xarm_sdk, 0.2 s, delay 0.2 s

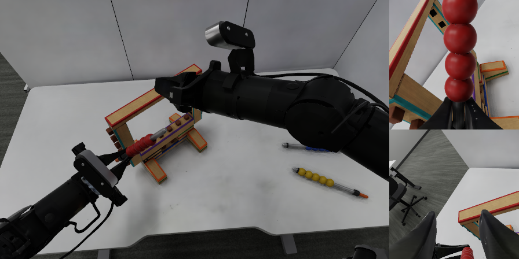R 272 33 414, 56 77 -31, 55 -62 -56, 37. L 249 153 223, 76 -54 -37, -64 -54 -55, 10. Camera -3 8 704, 54 -2 -84, -5 -100 -1
right.set_servo_cartesian([271.8, 33.0, 414.1, -119.4, -50.0, -12.5])
right.set_gripper_position(319)
left.set_servo_cartesian([249.1, 153.0, 222.9, -123.7, -48.9, -98.5])
left.set_gripper_position(84)

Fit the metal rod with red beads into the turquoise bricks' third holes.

right.set_servo_cartesian([272.2, 32.7, 419.5, -118.2, -50.8, -13.5])
right.set_gripper_position(322)
left.set_servo_cartesian([233.4, 159.9, 323.8, -154.4, -71.3, -60.0])
left.set_gripper_position(0)
